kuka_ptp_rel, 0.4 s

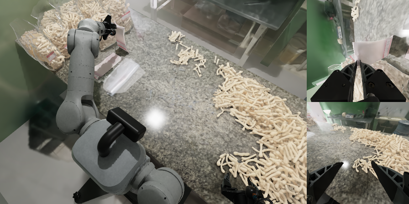R joints -131 -64 167 -129 15 48 82, 251 -404 222, 74 31 -59, 37 -93 -1, 82. L joints 148 59 -53 -62 -76 -34 13, 582 629 230, 83 19 -53, -54 0 -84, 9. Camera -32 -202 1025, 37 32 -88, 63 -77 -1

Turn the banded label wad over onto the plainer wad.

L: PTP_REL {A1 -2.29, A2 0.85, A3 2.91, A4 -5.53, A5 2.80, A6 -0.63, A7 3.73}
L: GRIP(0.0)
